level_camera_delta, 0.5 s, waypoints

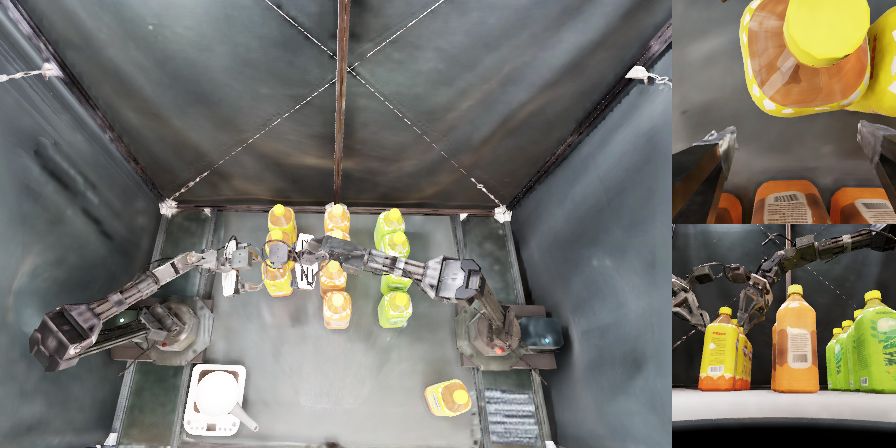R -106 1082 362, -47 88 1, 0 -2 100, 69. L -201 1095 357, 72 70 6, -6 -2 100, 69. Camera 1251, 2 90 43, 100 -2 0

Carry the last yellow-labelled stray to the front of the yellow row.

R583447418520500483500 L577416478515522500500
